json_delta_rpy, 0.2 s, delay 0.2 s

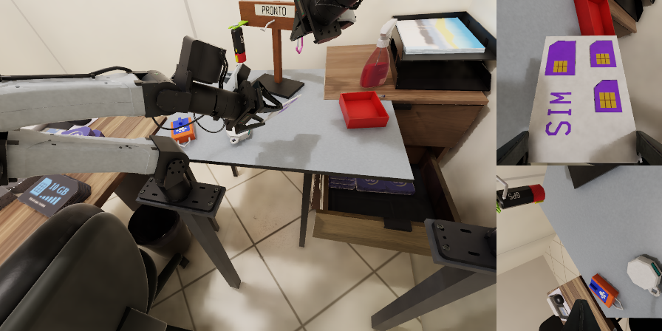R 322 82 249, 47 62 -63, -48 -42 -77, 0. L 185 125 132, 53 -66 -54, -9 -67 74, 67. Camera -241 4 438, 62 29 -73, 28 -95 -14

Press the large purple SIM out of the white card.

{"right": {"position": {"x": -3.3, "y": -6.8, "z": -24.7}, "rotation": {"roll": -6.5, "pitch": 3.0, "yaw": 3.2}}, "left": {"position": {"x": -2.7, "y": -14.7, "z": -17.3}, "rotation": {"roll": 7.3, "pitch": -4.2, "yaw": -1.0}, "grip": 0.26}}
